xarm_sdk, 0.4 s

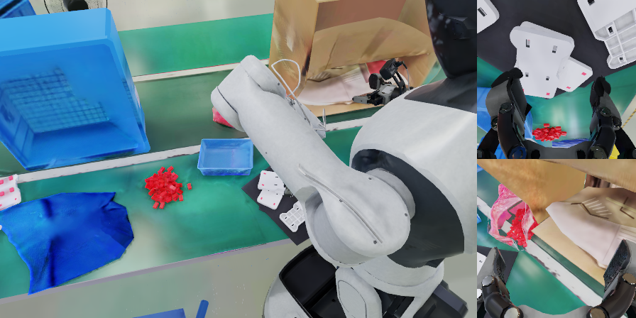R 358 -348 215, 94 24 -24, 25 -97 -1, 120. L 289 44 73, 7 4 -100, -82 57 -3, 76. Camera -57 514 976, 46 -37 -81, -62 -79 0
right.set_servo_cartesian([358.2, -348.3, 214.8, -178.3, -75.9, 12.6])
right.set_gripper_position(850)
left.set_servo_cartesian([289.0, 44.0, 72.8, -178.1, 4.3, -125.0])
left.set_gripper_position(540)

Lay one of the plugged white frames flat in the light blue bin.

left.set_servo_cartesian([312.8, 46.9, 76.5, -177.2, 5.4, -131.8])
left.set_gripper_position(548)
